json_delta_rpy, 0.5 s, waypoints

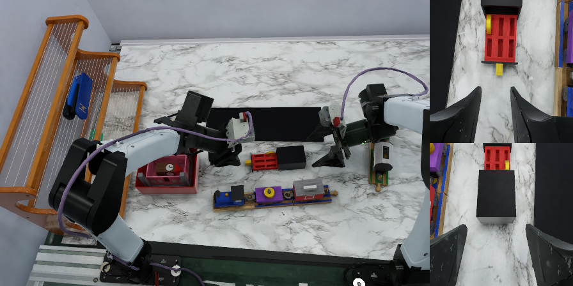R 314 -125 50, -10 91 -39, 99 13 3, 75. L 296 74 52, 12 -75 -65, -99 -15 -1, 35. Camera -128 5 865, 49 14 -86, 8 -99 -12

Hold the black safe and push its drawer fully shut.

{"right": {"position": {"x": 0.6, "y": 3.8, "z": 7.1}, "rotation": {"roll": 2.2, "pitch": 1.1, "yaw": -0.3}, "grip": 0.90}, "left": {"position": {"x": -6.6, "y": -0.7, "z": -1.1}, "rotation": {"roll": -0.9, "pitch": 1.7, "yaw": -1.3}, "grip": 0.40}}
